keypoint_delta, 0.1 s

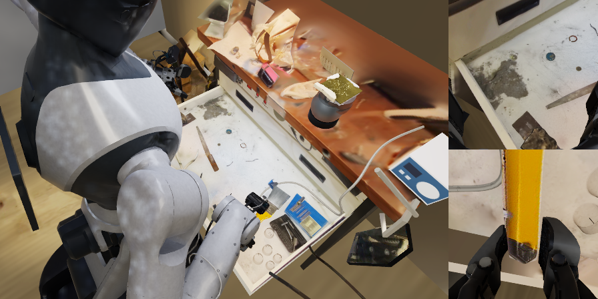R 57 883 272, 11 99 13, 76 0 -65, 32. L -129 738 819, 94 34 -3, -3 0 -100, 120. Camera 933, 0 82 57, 100 0 0

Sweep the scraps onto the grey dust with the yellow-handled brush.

R501488500525501478476501519 L500500500500500496500500505
